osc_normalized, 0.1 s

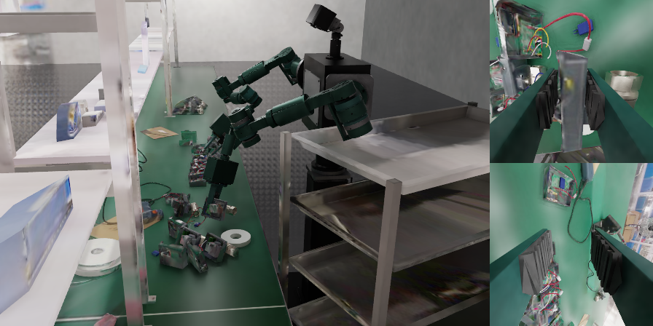R 417 -263 213, 70 -2 -71, 71 -3 70, 34. L 421 75 118, 30 25 -92, -59 -71 -39, 24. Camera 473 1775 891, -10 -93 -34, -99 10 0

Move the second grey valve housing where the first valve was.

[0.000, 0.000, 0.000, 0.000, 0.000, 0.000, 0.17, -0.010, 0.002, -0.014, 0.002, 0.007, 0.001, 1.00]
